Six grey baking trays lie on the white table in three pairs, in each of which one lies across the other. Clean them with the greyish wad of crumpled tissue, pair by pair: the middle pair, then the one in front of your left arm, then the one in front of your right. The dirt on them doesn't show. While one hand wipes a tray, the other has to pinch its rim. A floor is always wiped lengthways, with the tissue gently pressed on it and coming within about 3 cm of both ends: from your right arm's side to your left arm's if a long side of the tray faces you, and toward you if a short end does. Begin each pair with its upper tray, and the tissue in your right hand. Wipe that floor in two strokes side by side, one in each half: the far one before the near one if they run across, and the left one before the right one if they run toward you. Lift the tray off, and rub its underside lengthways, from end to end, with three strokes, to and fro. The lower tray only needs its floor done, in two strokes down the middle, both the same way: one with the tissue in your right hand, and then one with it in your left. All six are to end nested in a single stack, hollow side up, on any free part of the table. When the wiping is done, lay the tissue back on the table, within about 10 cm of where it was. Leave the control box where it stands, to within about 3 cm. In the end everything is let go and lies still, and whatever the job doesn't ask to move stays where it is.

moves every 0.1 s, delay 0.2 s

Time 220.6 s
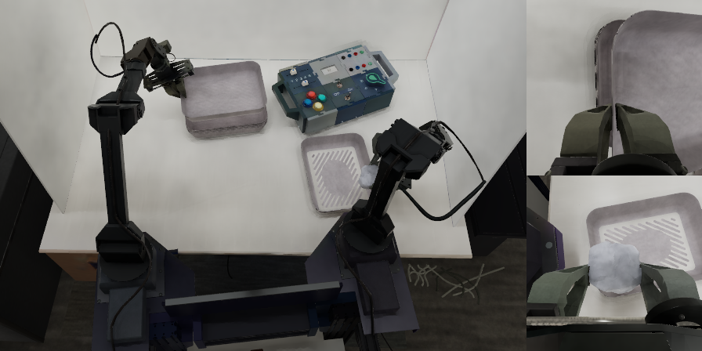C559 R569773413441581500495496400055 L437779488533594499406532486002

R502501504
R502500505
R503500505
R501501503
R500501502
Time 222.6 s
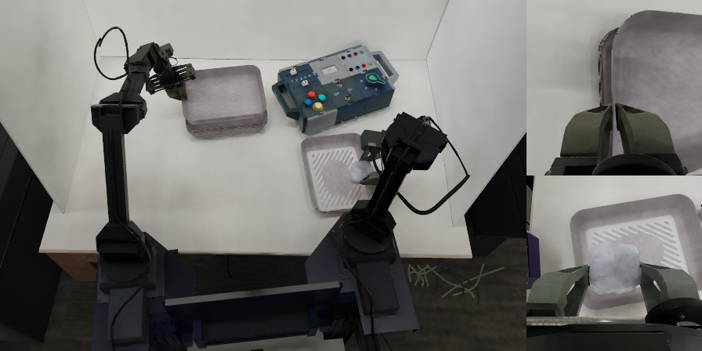C559 R562779421442582501496498400055 L436785490530595502405530487002

R483513505 L499509496
R490508499 L501505495498500500514
R495504496 L501505495498500500514
R497502495 L501505496498500500510
R498501494 L500503496
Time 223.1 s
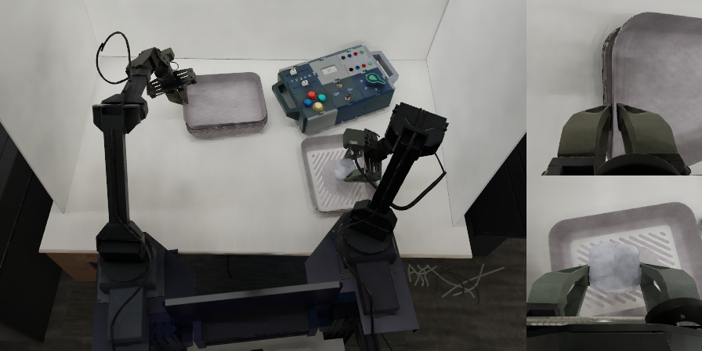C559 R554785426442582501496498400055 L436789490530596502405529488009

R497502494 L499504496
R497501494 L499503497
R498501496 L499503498
R500500498 L498493497
L497484497
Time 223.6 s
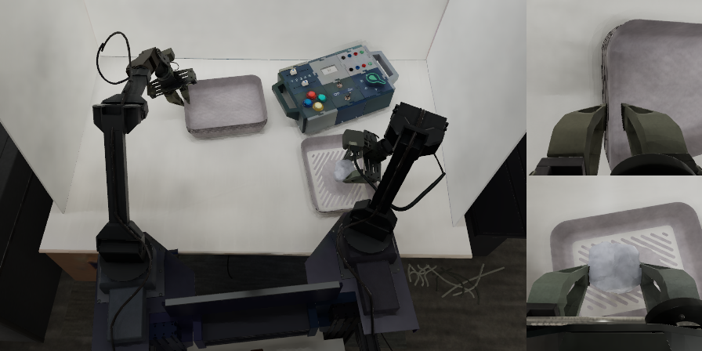C559 R554786426442581500496497400055 L436789489530596501405530488015

L497479499
L496474502
L496476505504500500485
L496481507504500500485
L497487507504499500495
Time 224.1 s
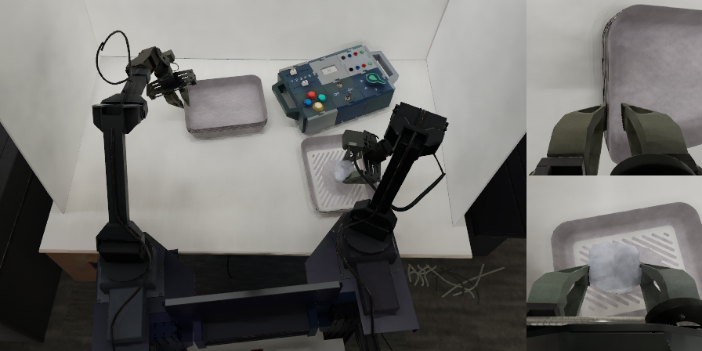C559 R554786425442581500496497400055 L436788486530595496405529487010

L499493507504500500500
L499498507504500500500
L499503505
L499507503
L499508502
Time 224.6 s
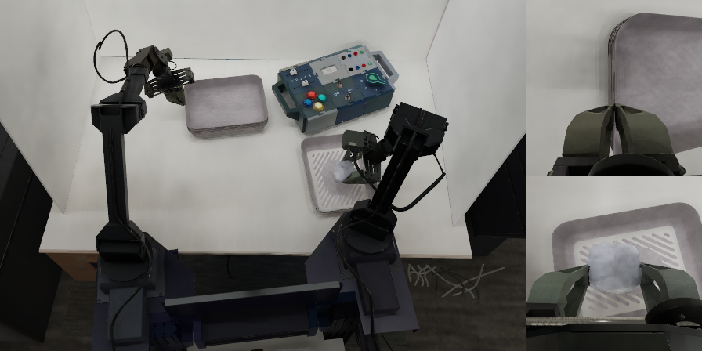C559 R554786425442581500496497400055 L435787488529596499405529486000

L499506501
L499505501
L499494501500500500520
L499484500500500500520
L503473498500500500524
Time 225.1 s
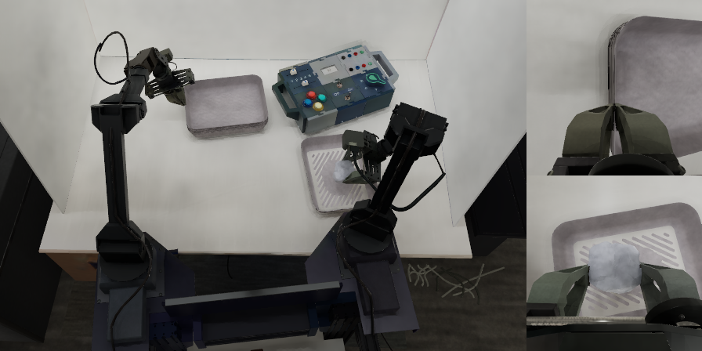C559 R554786425442581500496497400055 L435788488530596500405529487003

L508461498501500500512
L528465487501499501506
L547478476500499502500
L568491463499500502500
L577498455498501502500
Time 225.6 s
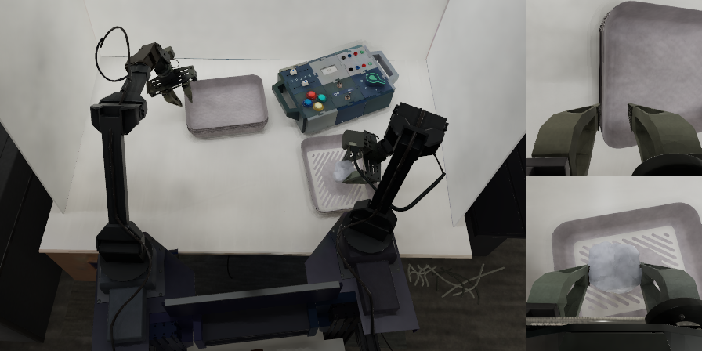C559 R554786425442581500496497400055 L440782483529596496406528483029

L580500452
L579500451501501502500
L578501452503501501500
L577501453504502501500
L577502453504503499500
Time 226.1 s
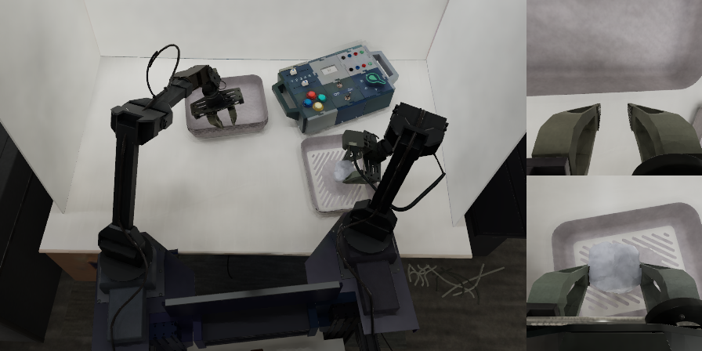C559 R554786425442581500496497400055 L474785463526596491405524482029

L578503452505503498500
L574502454505502497500
L572502456506502496500
L560504464505502496500
L549506470503502496500
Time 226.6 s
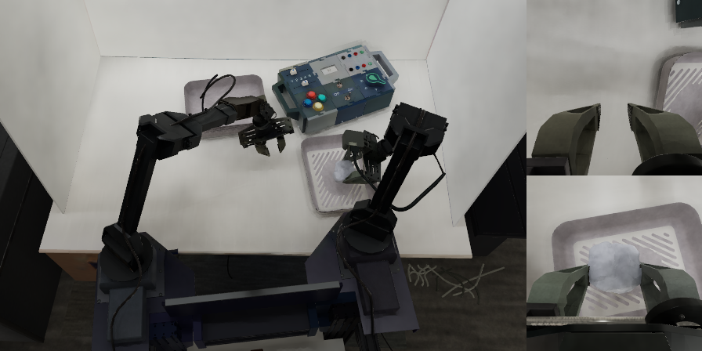C559 R554786425442581500496497400055 L509788441527596495405526485029

L534504483503501497500
L523501493503500497500
L512498500502499498500
L507498503
L504497504
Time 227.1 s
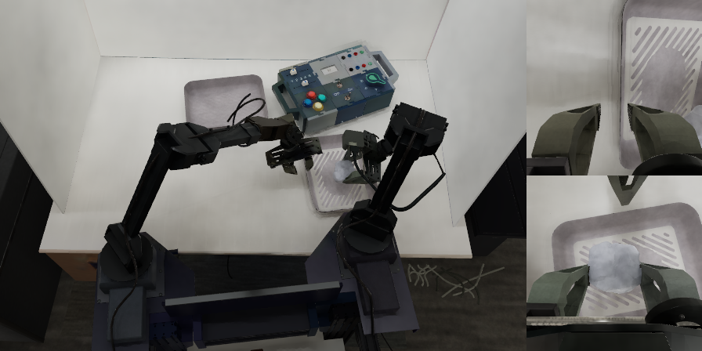C559 R554786425442581500496497400055 L526791429530595498405530488029

L503497505
L503498504
L504498504
L502498504
L502499502
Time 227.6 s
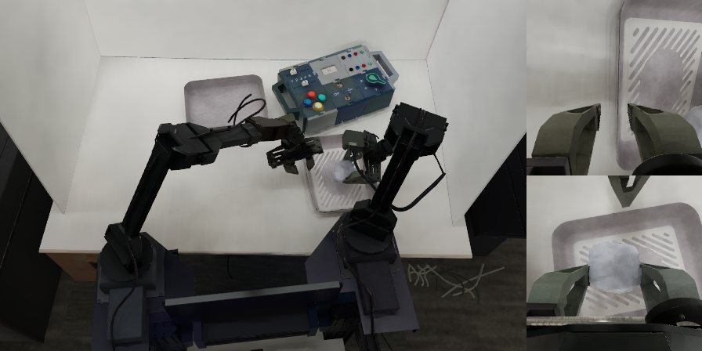C559 R554786425442581500496497400055 L527790430531595498406530487029

hold
hold
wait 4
R498503506499499500490 L500506500
R498504512 L502512500
R494509529499498500490 L503519500
